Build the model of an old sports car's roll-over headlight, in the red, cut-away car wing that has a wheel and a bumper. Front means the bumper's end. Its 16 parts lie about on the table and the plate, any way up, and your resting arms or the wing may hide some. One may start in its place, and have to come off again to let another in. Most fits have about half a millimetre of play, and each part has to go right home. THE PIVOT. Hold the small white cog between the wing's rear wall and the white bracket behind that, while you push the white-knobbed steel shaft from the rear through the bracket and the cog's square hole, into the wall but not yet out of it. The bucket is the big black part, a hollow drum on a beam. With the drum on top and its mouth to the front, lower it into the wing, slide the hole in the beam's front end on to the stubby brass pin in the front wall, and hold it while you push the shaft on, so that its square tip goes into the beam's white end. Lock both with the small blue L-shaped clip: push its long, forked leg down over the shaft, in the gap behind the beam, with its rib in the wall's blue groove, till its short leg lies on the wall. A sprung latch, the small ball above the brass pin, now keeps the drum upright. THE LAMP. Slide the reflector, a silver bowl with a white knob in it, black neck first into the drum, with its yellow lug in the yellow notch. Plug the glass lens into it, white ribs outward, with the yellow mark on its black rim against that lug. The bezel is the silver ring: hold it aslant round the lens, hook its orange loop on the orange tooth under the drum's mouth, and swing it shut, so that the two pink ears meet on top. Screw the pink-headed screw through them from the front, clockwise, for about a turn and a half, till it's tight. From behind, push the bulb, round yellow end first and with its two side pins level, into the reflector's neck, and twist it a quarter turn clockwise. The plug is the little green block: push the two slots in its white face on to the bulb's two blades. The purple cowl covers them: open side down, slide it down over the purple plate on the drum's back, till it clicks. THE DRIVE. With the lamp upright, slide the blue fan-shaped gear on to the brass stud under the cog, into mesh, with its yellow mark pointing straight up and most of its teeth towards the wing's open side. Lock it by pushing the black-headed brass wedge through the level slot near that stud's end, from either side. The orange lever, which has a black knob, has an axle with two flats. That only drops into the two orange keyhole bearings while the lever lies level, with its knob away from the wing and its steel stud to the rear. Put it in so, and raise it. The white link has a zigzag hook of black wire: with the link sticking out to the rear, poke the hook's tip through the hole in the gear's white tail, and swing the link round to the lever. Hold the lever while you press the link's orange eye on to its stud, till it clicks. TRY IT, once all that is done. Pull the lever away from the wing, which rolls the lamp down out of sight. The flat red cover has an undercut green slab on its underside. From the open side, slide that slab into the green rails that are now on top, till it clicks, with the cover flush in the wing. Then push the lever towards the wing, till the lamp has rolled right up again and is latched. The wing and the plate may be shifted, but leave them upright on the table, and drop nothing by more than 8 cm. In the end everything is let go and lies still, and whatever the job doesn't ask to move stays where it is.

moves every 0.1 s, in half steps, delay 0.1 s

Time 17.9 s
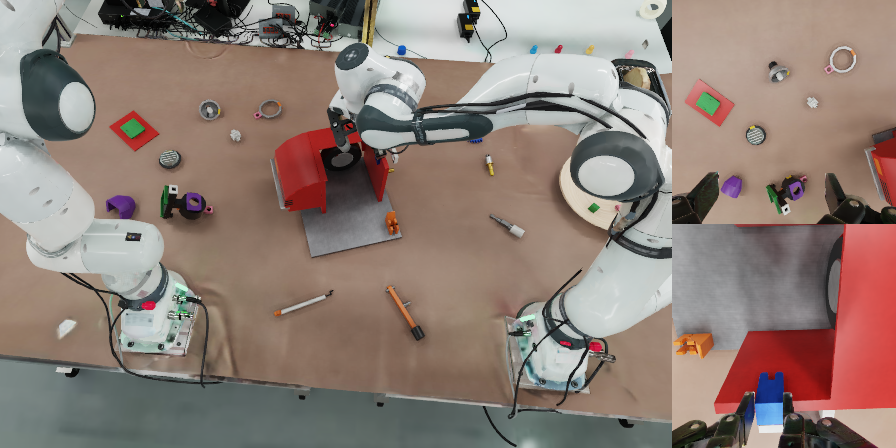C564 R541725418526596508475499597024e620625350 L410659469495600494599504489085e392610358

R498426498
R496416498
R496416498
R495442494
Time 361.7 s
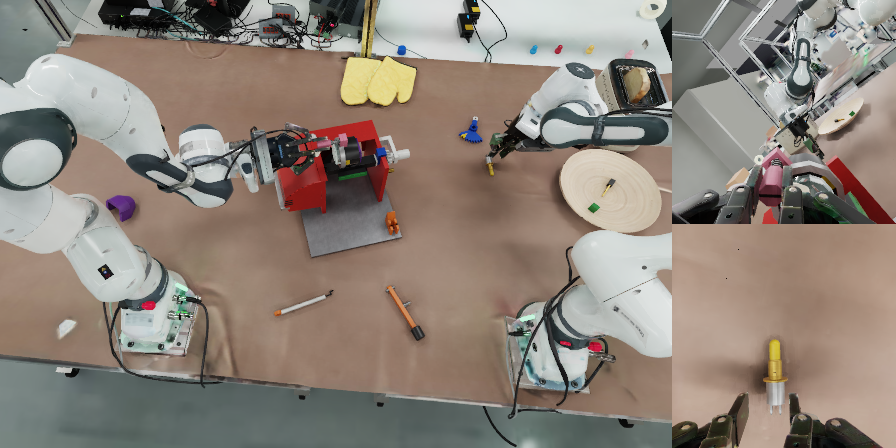C564 R639764444478598501404479482034e706645352 L505704410598499522517565426017e393607343

R493502507495502509500 L520500502
R495502507497500506500 L520500502
R495502507497500506500 L520500502
R496502504497500506500 L520500502
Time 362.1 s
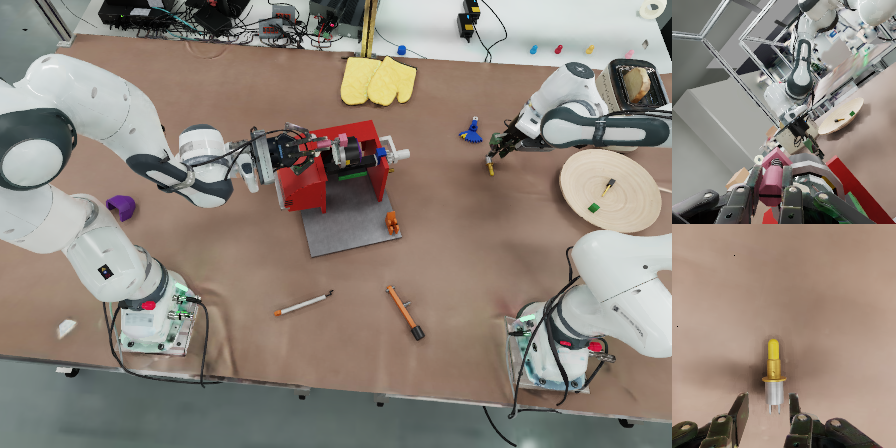C564 R639764444477597501404478483034e707646352 L505704410598499522517565426017e393607343

R496500504497502506500 L520500502
R496500504497502506500 L520500502
R494500505497500506500 L520498502
R494502505497500506500 L520498502
R494502505497500506500 L520498502
R494502505497500506500 L520498502
R494502505497500506500 L520498502
R494500505494500505500 L512502503
R495500507492500505500 L503504506500496504490
R495500507494500505500e527546506 L501504508511496505490
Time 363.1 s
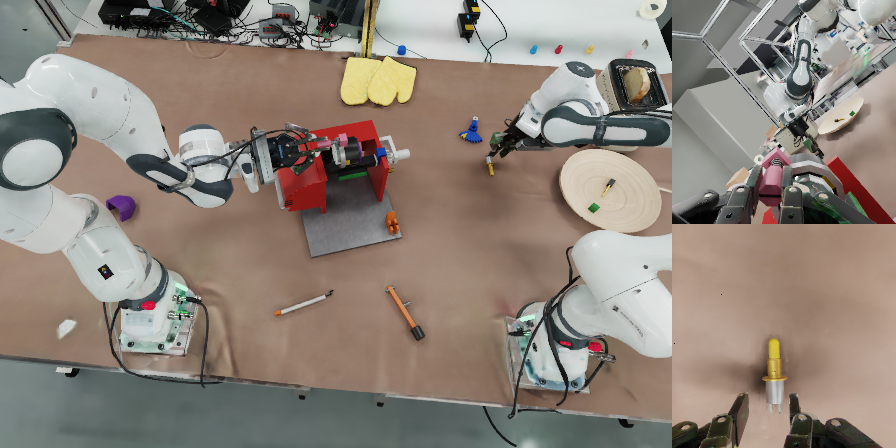C564 R639764444477597500404478483034e708648352 L505704410598499522517565426017e393607343

R494502505e528546501 L501504512519496508490
R492502503 L501508508529496511490
R490502501499502506500 L503512506533496513490
R492508501 L503508508517496508490
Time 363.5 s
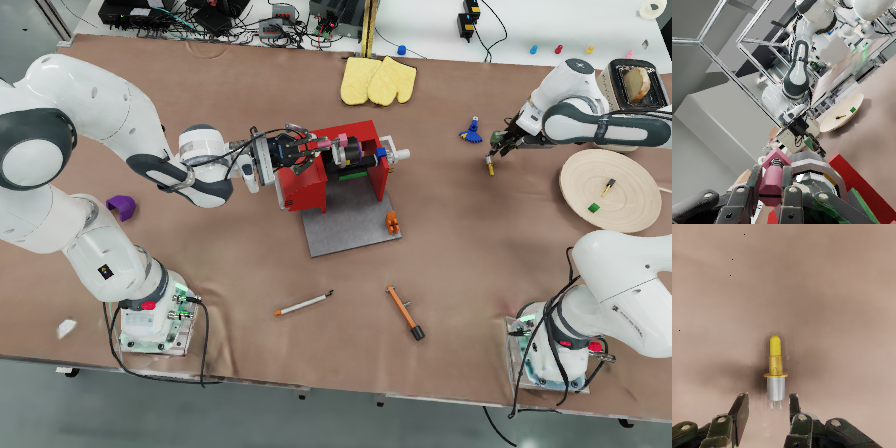C564 R639764445477597499404477483034e711652352 L505704410598499522516572433017e393607343

R492512499e522542502 L503504510498496502490
R490520499e521546506 L507504505484498499490
R486526497 L508506501476498498490
R482530498497500506500 L510502501486498499490
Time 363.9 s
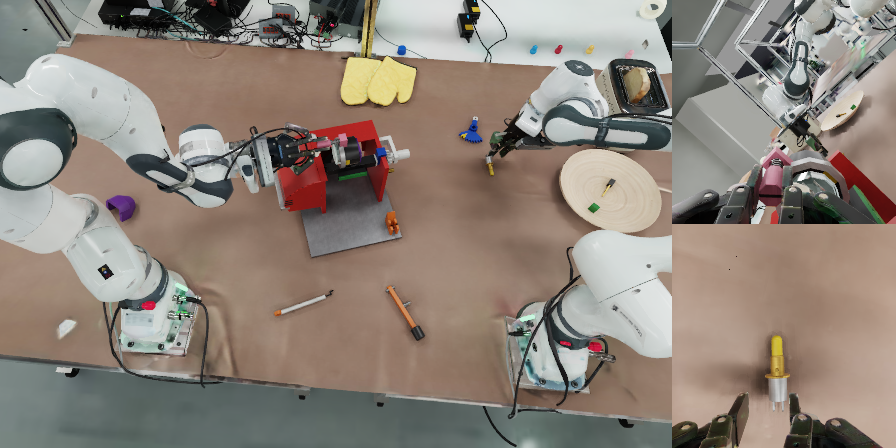C564 R639765445477597500404478483034e712654352 L505704410598499522516571431017e393607343

R484530497496500504500 L510500501500498502490
R486530497 L512498501511498505490
R488526499e511540511 L512498503513498505490
R488526499e509540511 L514496503504500502490
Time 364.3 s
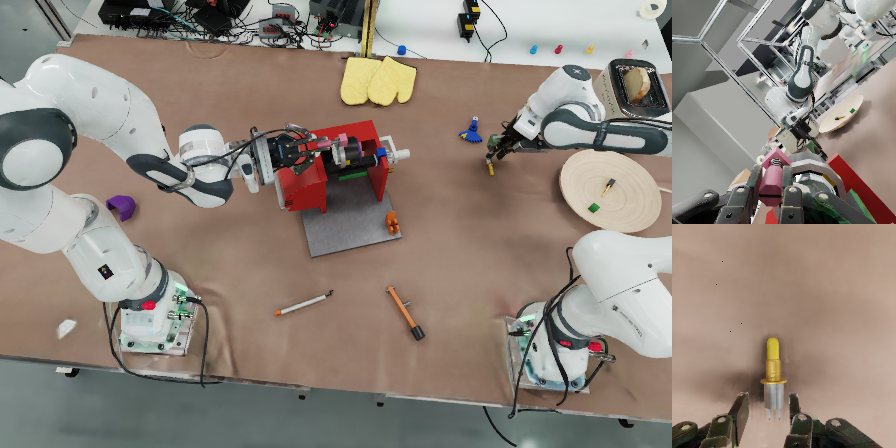C564 R638768445476597500404476483034e714659352 L505704410598499522517569429017e393607343

R484528499 L514496501494500501490
R482524500 L516494501490500499490
R484518499 L516494501492500499490
R488514499 L516494501
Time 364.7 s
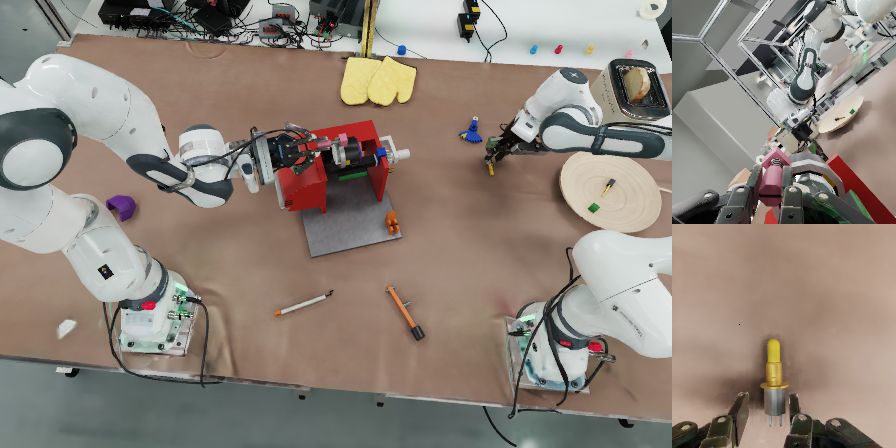C564 R638770445476597500404476483034e715662353 L505704410598499522517567427017e394607343

R490512499e503522508 L516494501
R492510499e501518508 L516494503
R490508499 L516494501
R490506499 L516494501
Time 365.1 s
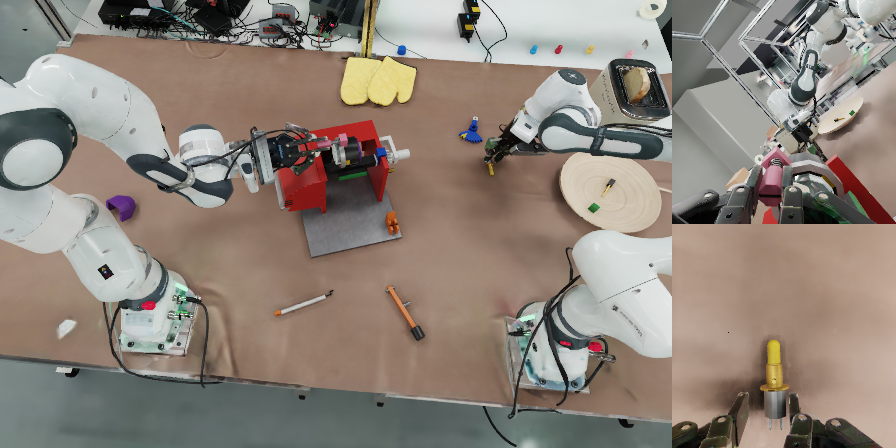C564 R637772445476597499404476483034e716664353 L505704410598499522517566427017e394607343

R490504499 L516494501
R492502499 L516494501
R492502499 L516494501
R492502499 L516494501
R492502499 L516494501
R492502499 L516494501
R492502499 L516494501
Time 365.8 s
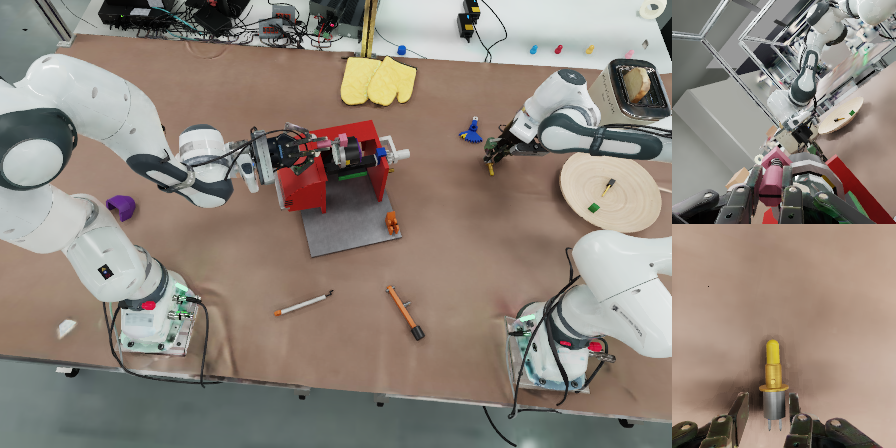C564 R637772445476597499404476483034e716665354 L505704410598499522517566427017e394607343

R492502501 L516494501
R496502500 L516494501
L516494501
L516494501
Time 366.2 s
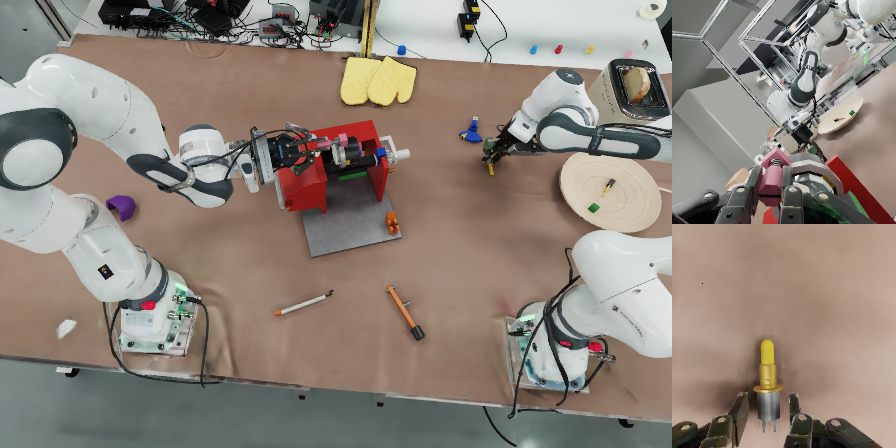C564 R636772445475597498405475483034e716665354 L505704410598499522517566427017e394607343

L516494501
L516494501
R502500500500500500466 L518496504
R502500500500500500466 L521498506500498502490
R502486500500500500466 L523500508
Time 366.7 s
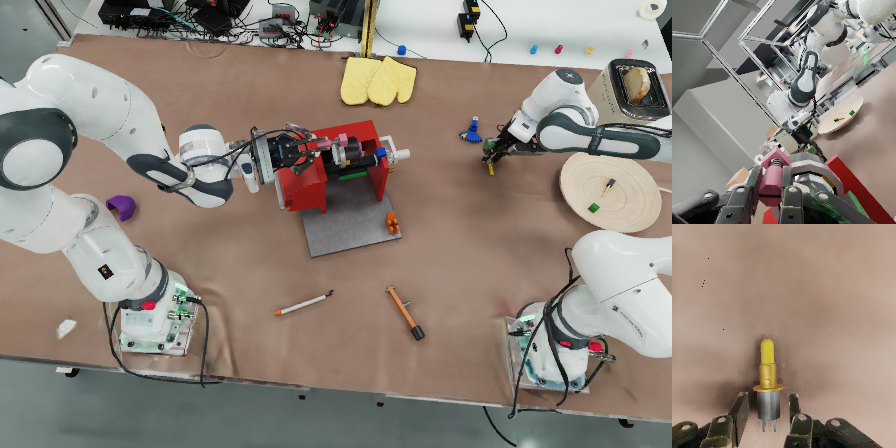C564 R636772445475597498405475483019e716665354 L505704410598499522517566427017e394607343

R502474498500500500481 L523502512
R502452498500500500482e508490483 L523502510545498512490
R504434498500502500482e510482475 L523502510591498524490
R506426495 L523502510613498530490
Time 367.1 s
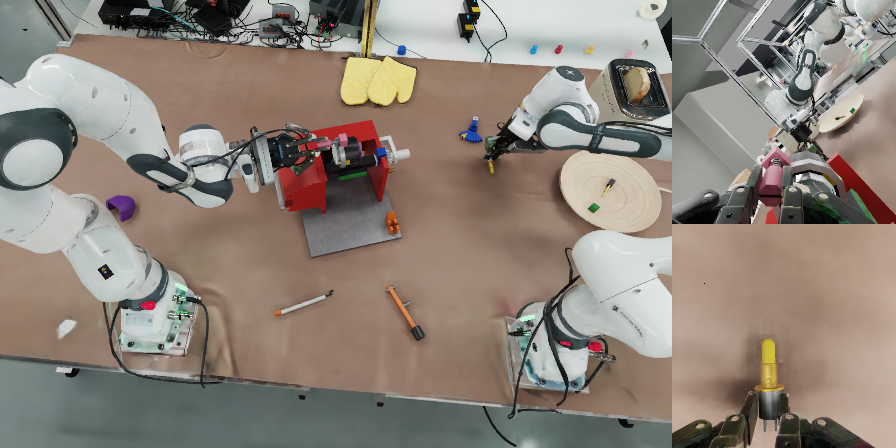C564 R636769446476597498404476483018e716665354 L505704410598499522516573433017e394607343

R505430491 L523502510609498528490
R503442486 L515504511593496524490
R500454482496500504490 L505504512576496519490
R500466478496498504490e508492481 L501504510556496515490
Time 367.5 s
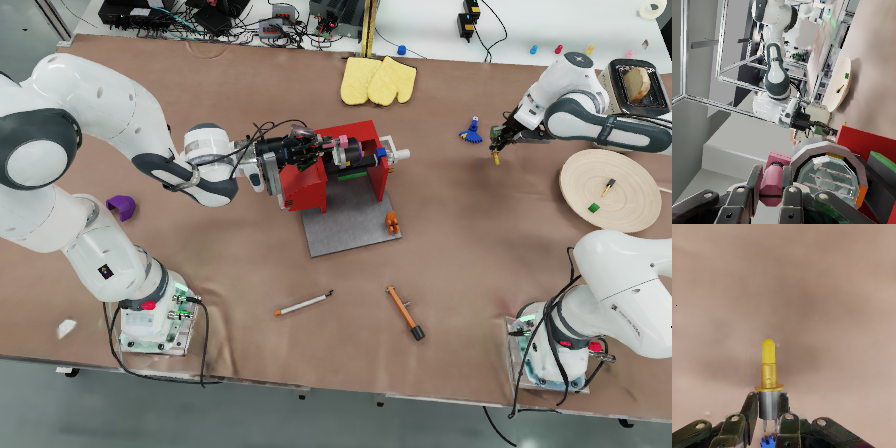C564 R637759448477597500404477484018e717663351 L508704410598499521506597478017e395608344

R498472478496498504490e508494483 L501504508554496515490
R496474478496498504490 L501504508554496515490
R494474478497498506490 L501504508558496515490
R492474479495498507490 L501504510558496517490
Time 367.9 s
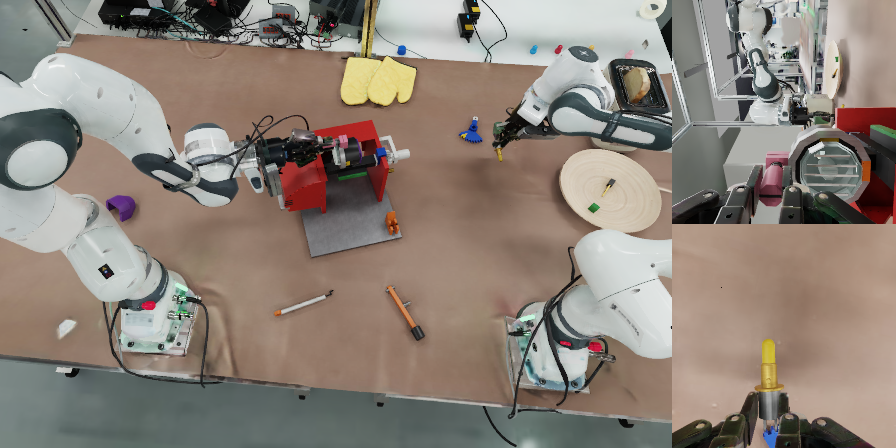C564 R638755448478598501404478484018e717662350 L508704410598499521499600508017e395608344

R492474477495498507490 L501504510560496517490
R490476477495498507490e511506485 L501504510554496515490
R492482479497498506490e513510487 L501504510582494520490
R490488481497498506490 L501504508613494528490
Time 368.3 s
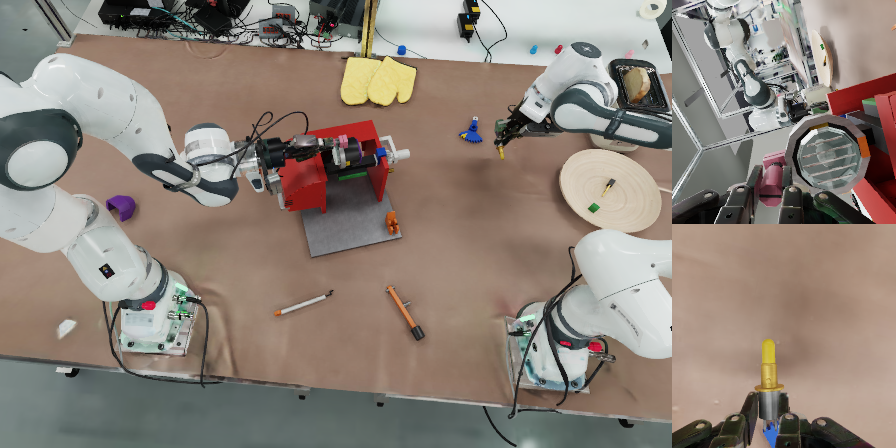C564 R638752447478598500404478483018e718662349 L508704410598499521493593536017e395608344

R490494483497500506490 L501504508642494535490
R491498485497500506490 L501504506654496538490
R491496485 L499504506660496539490
R493496487e511518491 L499504506664496541490
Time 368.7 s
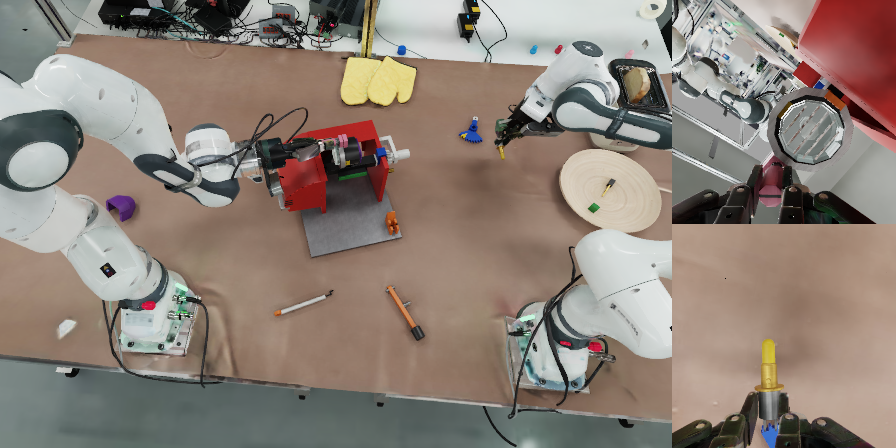C564 R638752447477597499404477484018e718663349 L509704411598499521483555582017e396608344

R493496487e511520491 L499504506668496541490
R493496489 L499504508670496540490
R493496491 L497502508675496542490
R495496492 L497502508677496542490
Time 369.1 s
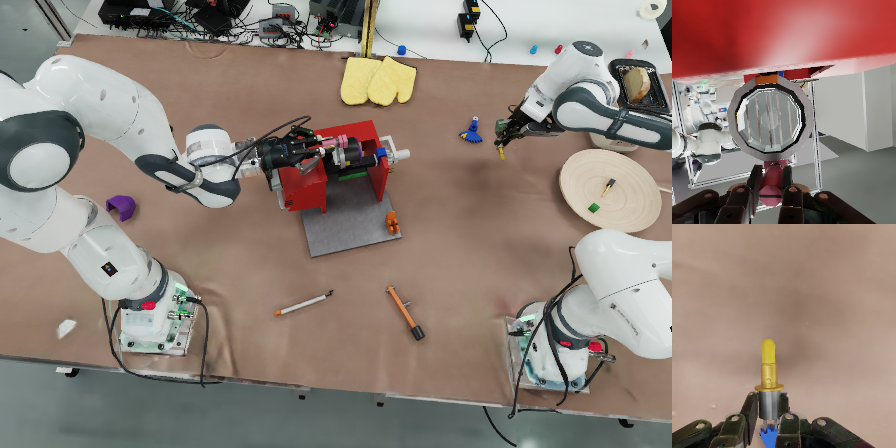C564 R638752446477597498404477484018e719664349 L509704410598500521479480596017e396608343

R495496492 L497502508679496542490
R497496492 L497502508683496541490
R497496492e511520493 L495502509685496543490
R497496492e511522493 L495502509689496543490
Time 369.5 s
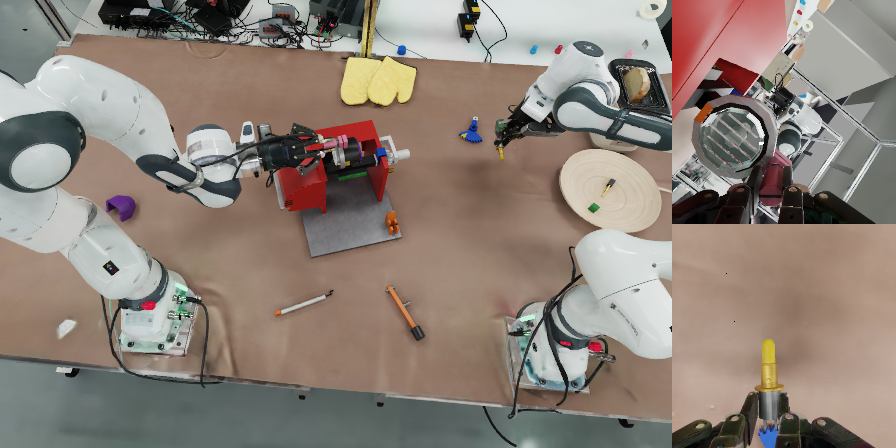C564 R638752446476597498404476484018e719665349 L509704410598500521489417555017e397608343

R495496492 L495502509691496543490
R493498493 L493502509693496542490
R493498493 L493502509697496542490
R493498493 L493502507699496544490
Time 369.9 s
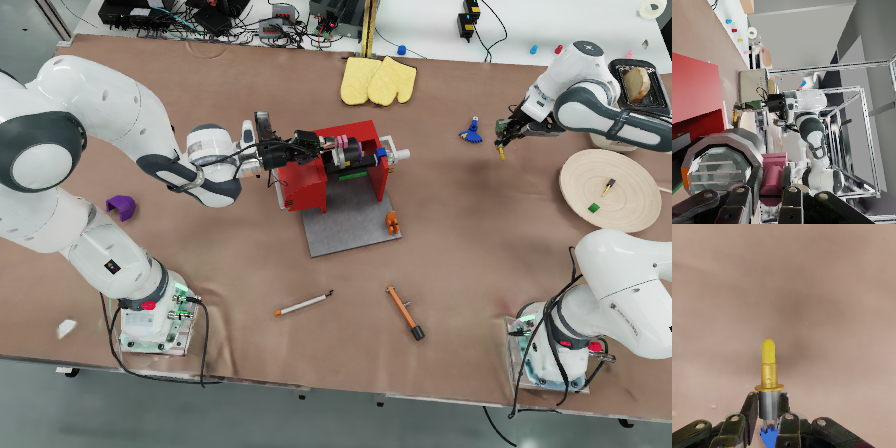C564 R638752446476597498404476484018e720667349 L509704410598501521505402482017e397608343

R495498492 L493502507701496546490
R495498492 L493502507703496545490
R497498492e508514495 L491502507660496535490
R497498492e506512495 L491502507617498525490
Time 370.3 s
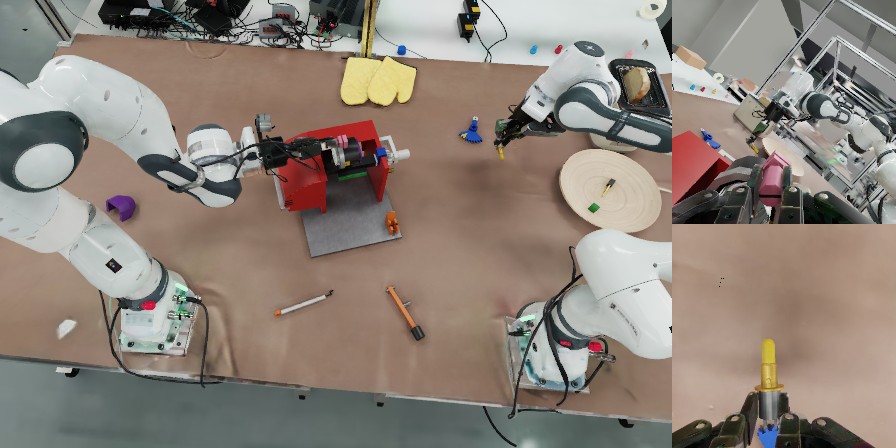C564 R637752446475597498404475484018e720668349 L510704410598500522518444419017e397608344

R497498492 L491502507572498517490
R495500492 L490502505537498509490
R497500492 L490502505518498504490
R497500494 L490502505512498503490
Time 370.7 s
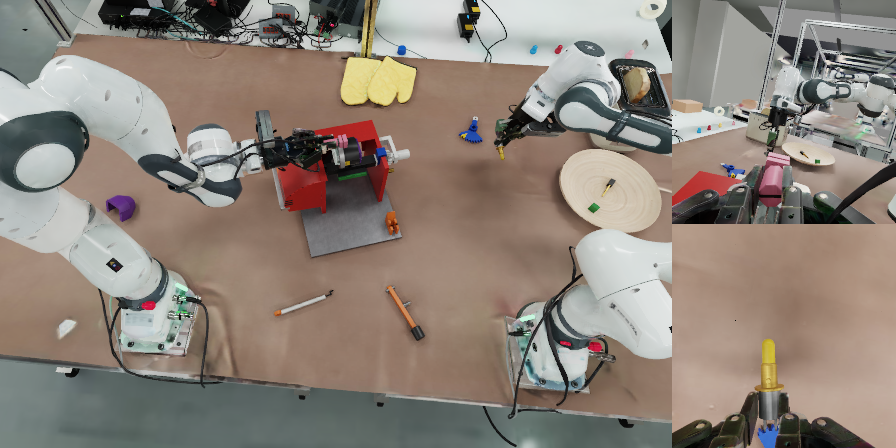C564 R637752446475597498404475484018e721670349 L510704411597500522522479405017e398608344

R497500494 L490502505508498503490
R497500494 L490502503508498503490
R497500494 L490502503508498501490
R497500494 L490502503508498501490
R497500494 L490502505508498501490
R497500494 L490502503506498501490
R497500494 L490502503506498501490
R500500496 L490502503506498501490
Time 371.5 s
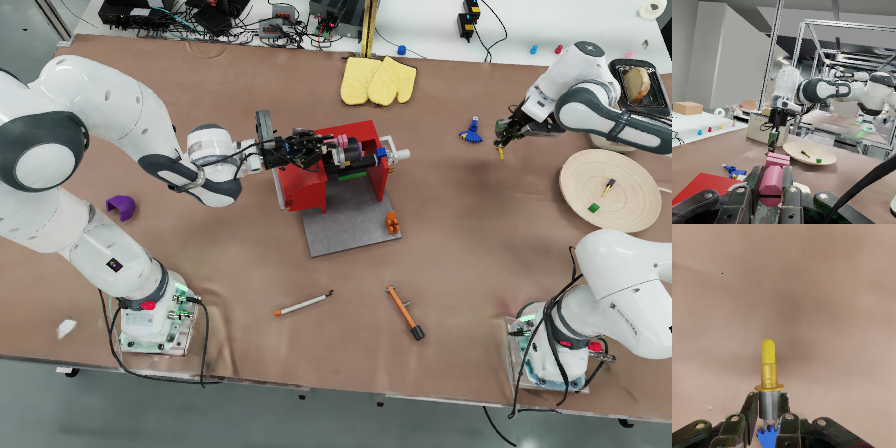C564 R637752446475597498405475484018e721670349 L510704411597500522522479405017e398608344

L490502503506498501490
L490502503506498501490
L490502503506498501490
L490502503
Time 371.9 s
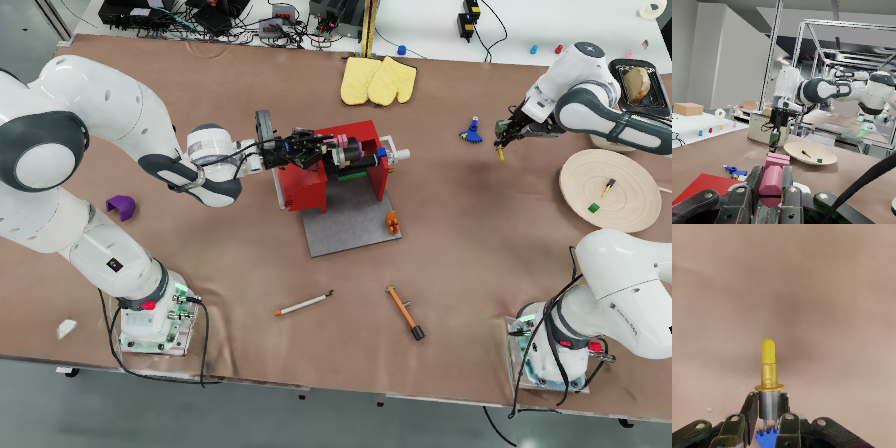C564 R637752445475597498405475484018e721670348 L510704411597500523522481404017e398608344

L492502501
L492502499
L494502499
R498492500502504496490 L498502496498500500514
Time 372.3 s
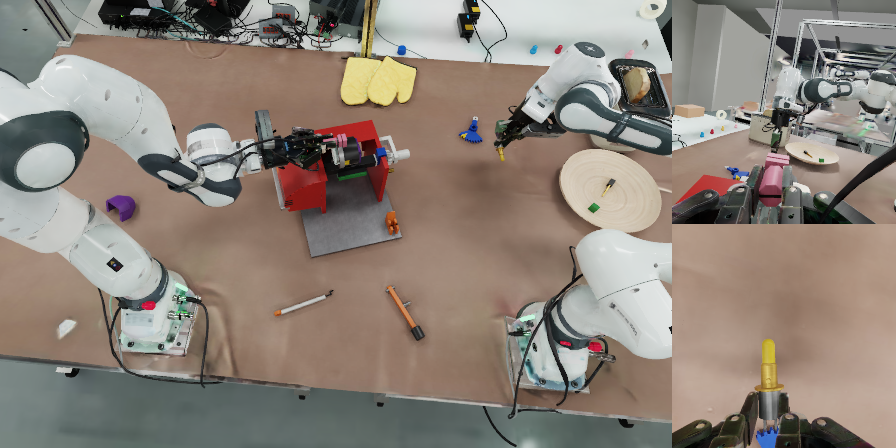C564 R637752445475597498405475484018e721670348 L509704411597500523522482404017e398608344

R498486500503510490490 L503502494496500500514
R496472498506518483490 L501502494496500500514
R496462496508526475490 L501502494496500500506
R495454492511532469490 L500502496453500488500
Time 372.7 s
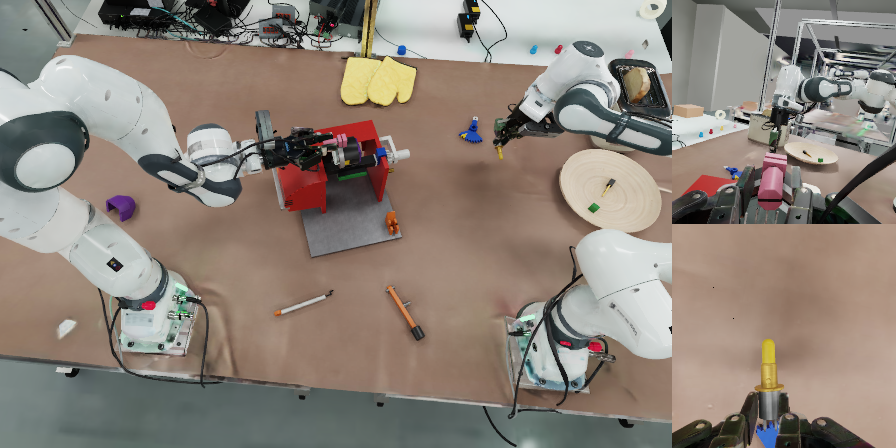C564 R635749446477597502403478491018e720668348 L510704411597500522522482404031e398608344

R499450488513536463490 L500502498410500478500
R497446486518538460490 L500502498375500471500
R495444484520540458490 L500502498359498469500
R486442483525540462490 L498504500352498468500
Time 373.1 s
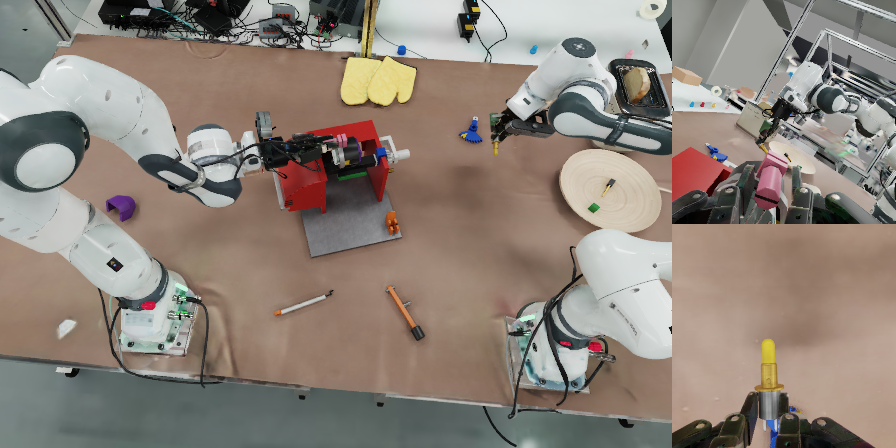C564 R631741444490599512401489509018e718660347 L510704410598500522516435426031e398608344

R480442482529540463490 L498504500350498466500
R470442483533538469490e418360480 L500504498350498466500
R462442481536538473490e414364478 L500506498348498468500
R454442482538536478490 L500508496350498468500
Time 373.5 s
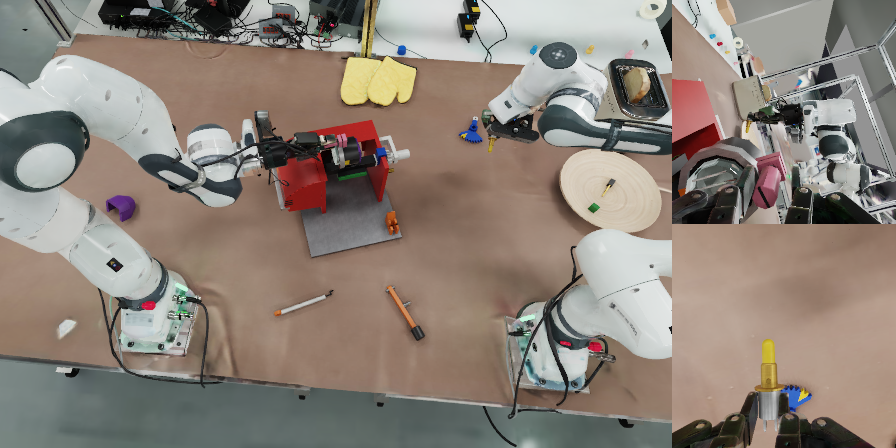C564 R625733441503597524403497526018e713649346 L510703411598499522503402482031e398608344

R450442483540536480490 L500508496350498468500
R467458491531524485490 L498510498391498478500
R461462492531522489490 L498510498396498480500
R455460492533522493490 L496510498390498480500
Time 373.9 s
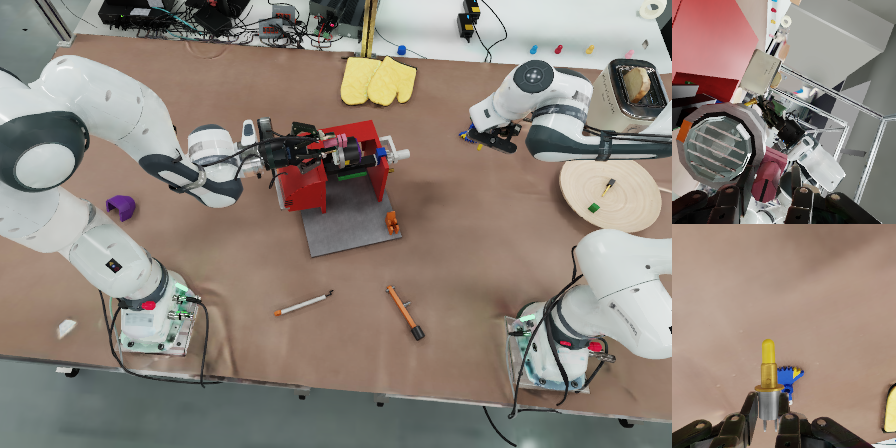C564 R616724436514590540409496542018e705637344 L510703411598498521487415552031e398608344

R460466498530518495490 L498510498406498483500
R449464491532518497490 L498510496400498481500
R441462489534518501490 L498508496392498480500
R445466493530516499490 L498508498404498483500
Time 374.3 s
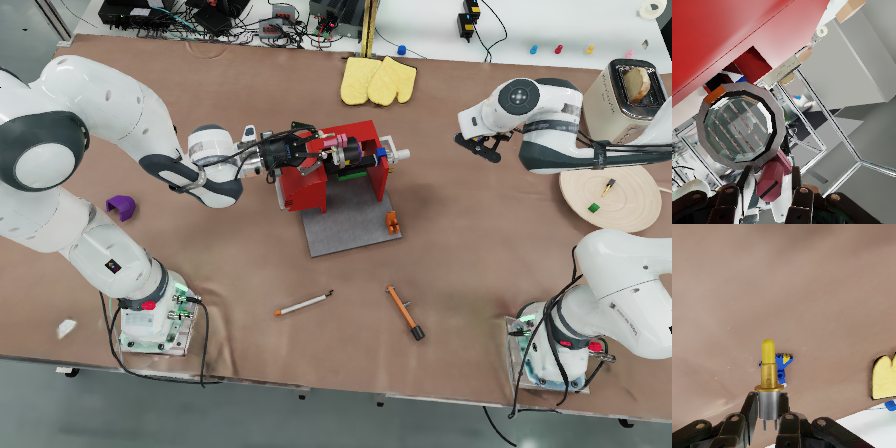C564 R610719433516585550414488549018e700632342 L510703411598498522481448583031e398608344

R435464490532516503490e420436485 L498506498400498481500
R429464491535516505490 L498504498394500480500
R435466494533514505490 L498504498404500483500
R427468491533512507490 L498504496400500481500
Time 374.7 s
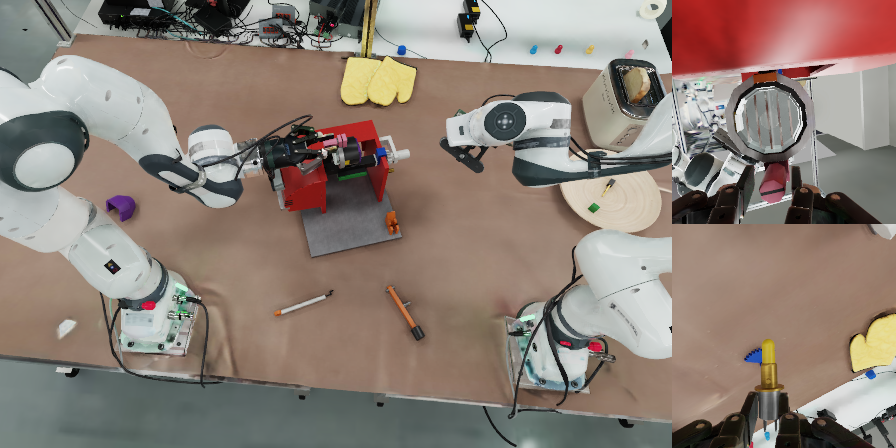C564 R601714429516577561419475553018e695627341 L510703411598498522478498597031e398608344

R420468487533510511490 L498504496392500480500
R429472491529510511490 L499504494402500483500
R422472487530508515490 L499504494398502481500
R417472488532508517490 L499502494391502478500
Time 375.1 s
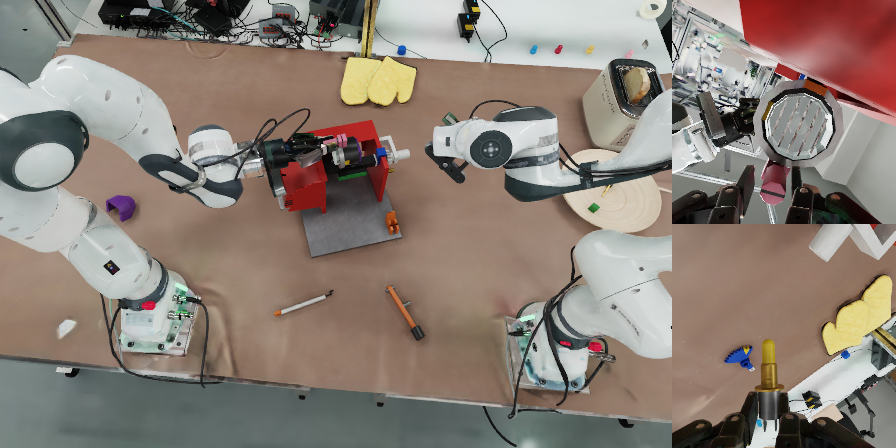C564 R590709425513568572425459552018e688623340 L510704411597498523481553583031e397608344

R427476491528506516490 L500500496404502481500
R418478487528504518490 L499500494398502479500
R414478484530504521490 L499502492388504478500
R425482489526504520490 L501502488404504481500
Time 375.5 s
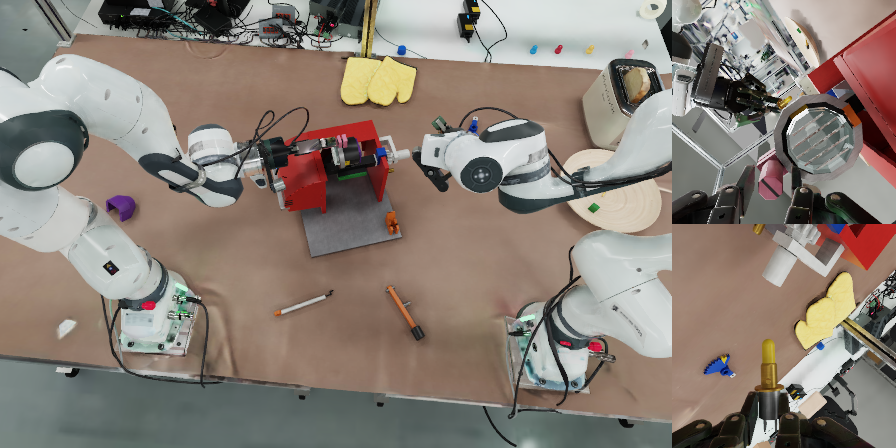C564 R581706421507560579432445548018e684620340 L509704412597498524489586551031e397608344

R418486485524502524490 L501504484396506480500
R412486484525500528490 L502504482383506477500
R427488491520500522490 L502506480406506481500
R422494487521496526490 L502504480398506479500
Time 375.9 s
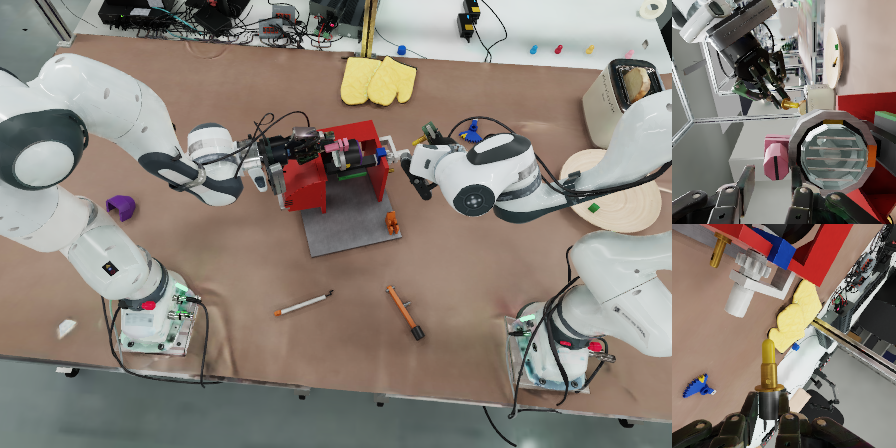C564 R569704417498551586443429541018e678618341 L510704413597498525503600493031e397608344

R416496486521496530490 L500504482385506475500
R410504482520494538490 L499504484365506470500
R408512480518492543490 L499504486356506467500
R414524486514490545490 L499504486397506477500
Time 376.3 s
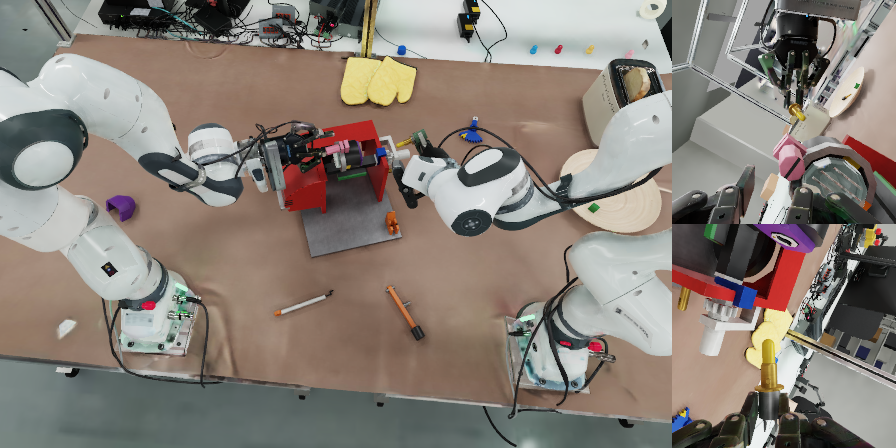C564 R559703412486541590458415532018e672616341 L510704412597499525517576437031e397608344

R425530491510490541490 L499502486439506488500
R446524501507492530490 L499502486471504495500
R456524504504494526490 L499502486486504497500
R461522508504494524490 L499502486492504499500
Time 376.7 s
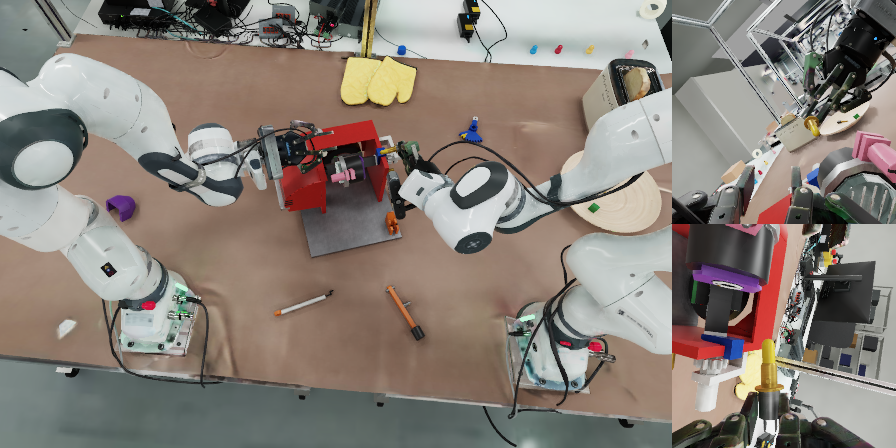C564 R551707409473534590475407528018e666615341 L510704412597499525520558421031e397608344

R465524507504494522490 L499502486494504501500
R469522509504494518490e445490497 L499502488494504501500
R475514512505498510490e451490494 L499502488494504501500
R479512514505498508490 L499502488494504501500
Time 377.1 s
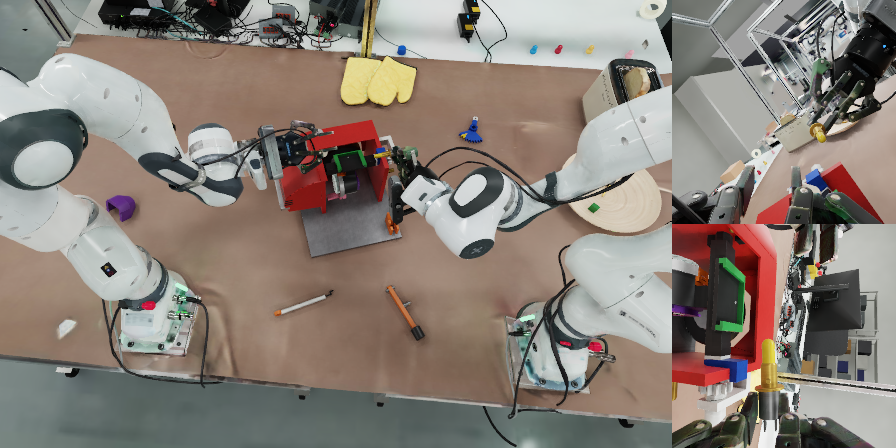C564 R548710408467531589485405528018e664615342 L510704412597499524520558421031e397608344

R481512516505498508490 L499502488494504501500
R483514516505498510490 L499502488494504501500
R485516515503498510490 L497502488494504501500
R488514517505498508490 L497502492
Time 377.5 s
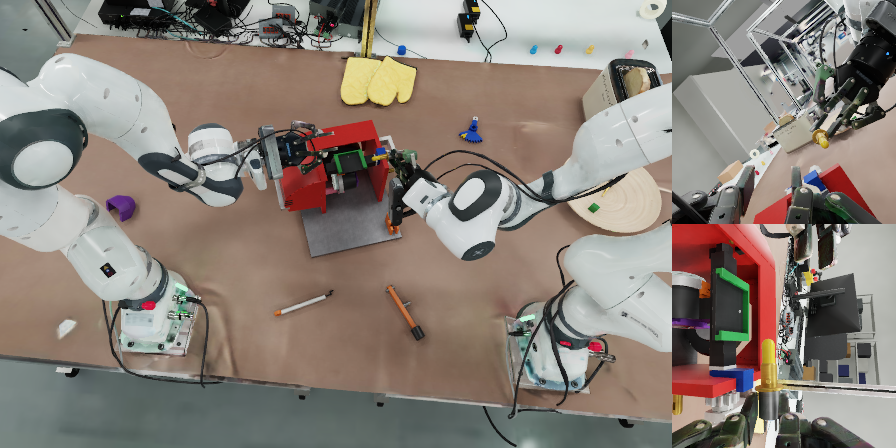C564 R547713408463530588490405529018e663615344 L510704411597500524520556420031e397608344

R488506517 L495502494
R488502519506500499490 L496500496
R488498519506502497490 L496500496
R488496519506502495490 L498500496
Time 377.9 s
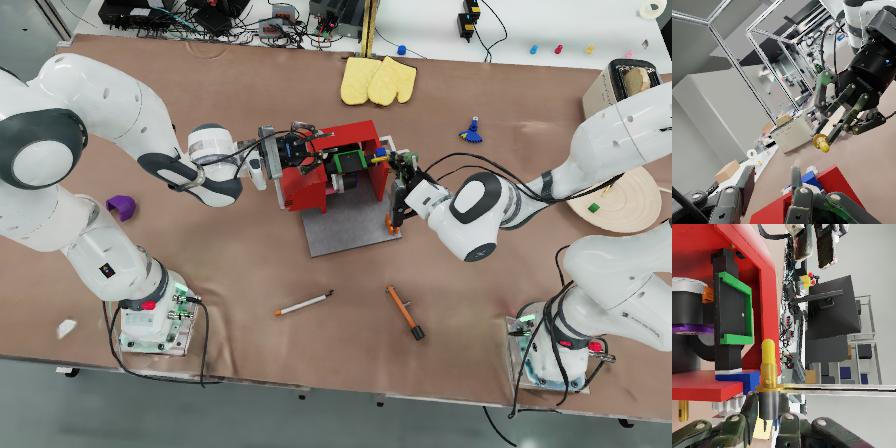C564 R547714407461529587494405529018e662616345 L510704411597500523519555419031e397608345

R488496519508502495490 L498500496
R488496519508502495490 L498500496
R488496519508502495490 L498500496
R490496519508502495490 L496500498
R490496521508502495490 L496500498
R490494521508502495490
R490492521506502495490
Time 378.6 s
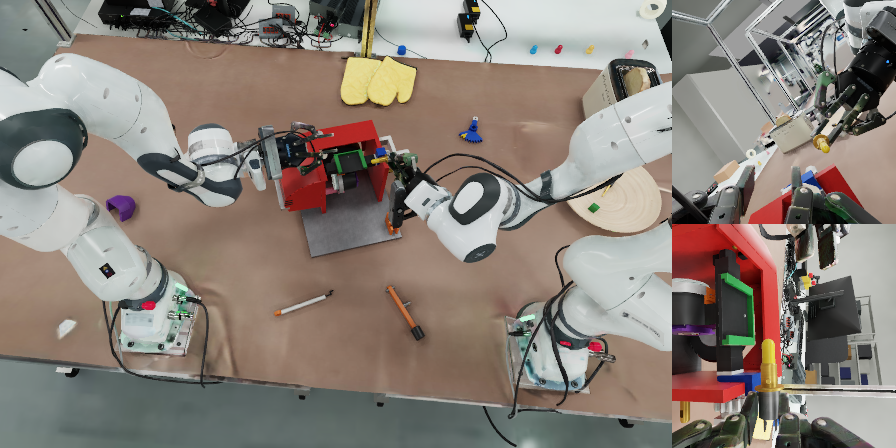C564 R547715407461529587493405529018e662615344 L510705411597500523519555419031e397608345

R490492521506502497490
R490492519506502497490
R492494519506502495490
R492494519506502495490
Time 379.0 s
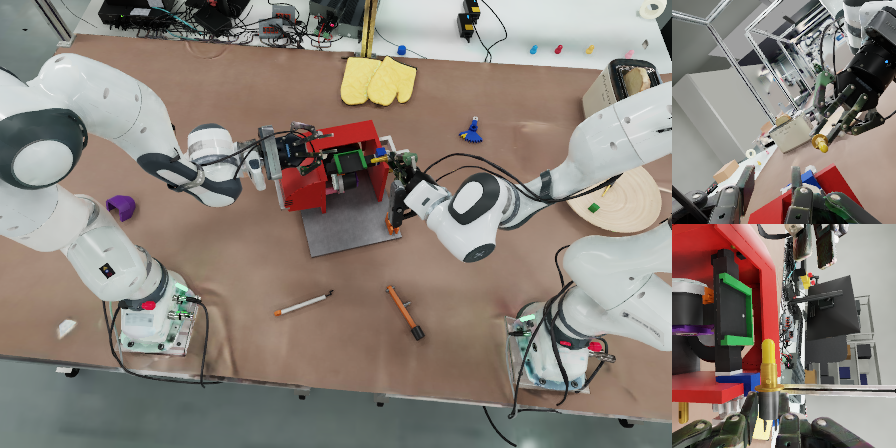C564 R547715407461529587494404529018e661615344 L510705411597500523519555419031e397608345

R494474519503502494490 L498496498518500504540
R496456520501502494490 L500496498535500507540
R509432527499502492490 L498496500547500510540
R525416534495504488490 L498496500551498511534
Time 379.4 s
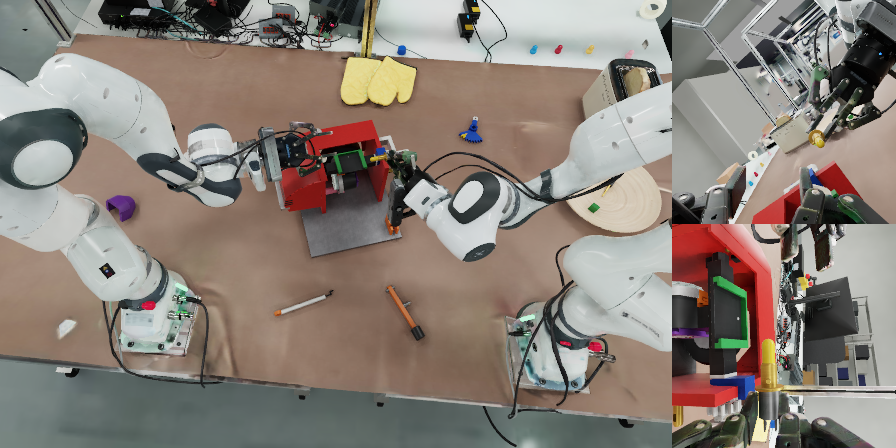C564 R546711408460528588494404528018e664615343 L510705410598500522517564425057e397608345

R531422535493504489490 L498496500543498510522
R546420538489504491490 L498496500543498510510
R556422539487502493490 L498496500543498510500
R558426537487502495490 L498496500541498510500
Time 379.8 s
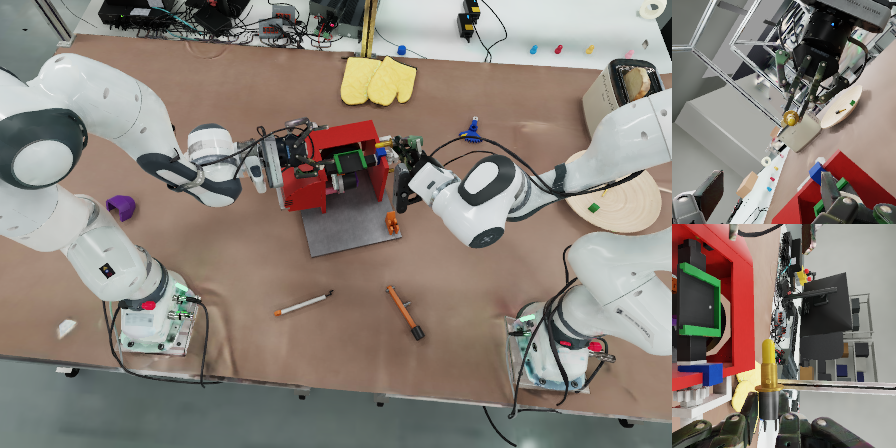C564 R550702412463530588491405529018e673617341 L510705410598500522514577438079e397608345

R568430540489500495490 L498494500543500510500
R574436541489500495490 L500494500543500508500
R576444539491498495490 L500492500543502508500
R582452539492498497490 L498488500543502508500
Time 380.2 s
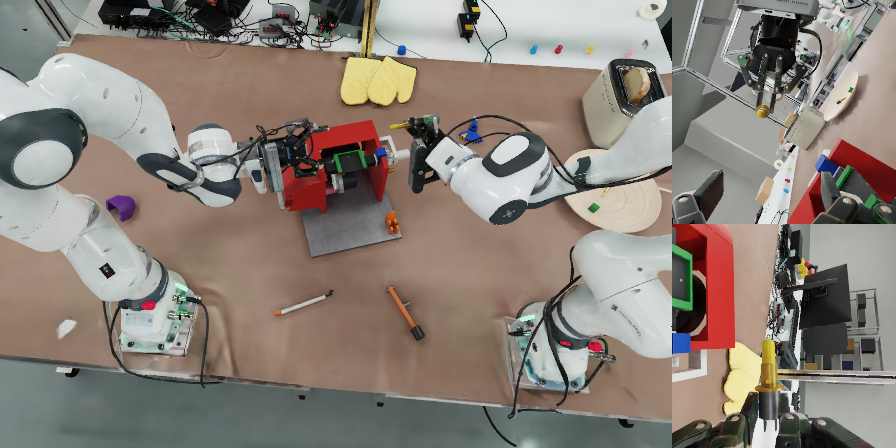C564 R560692419464534587491406533018e689623339 L510705410598500522510589455079e397608345

R586460538494498497490 L498484502545504506500
R586466538494498497490 L498480504545506504500
R588474538 L500474504544508502500
R588480540 L501468506544510502500
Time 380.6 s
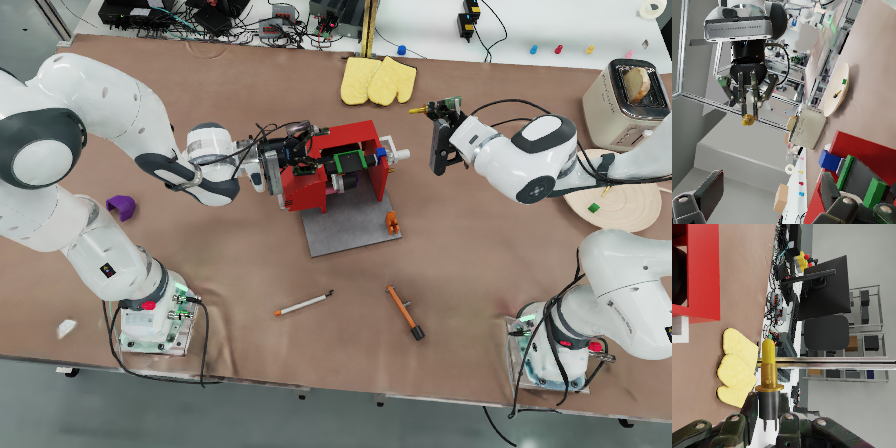C564 R570687425464535586491407534018e700627334 L510705409598500519505595470079e396608345

R586488542498496498490 L503468506542510500500
R586502544502496500490e570560473 L503464508542512500500
R585510546504494500490 L503462506544514498500
R578516541504494500490 L501462506542514498500
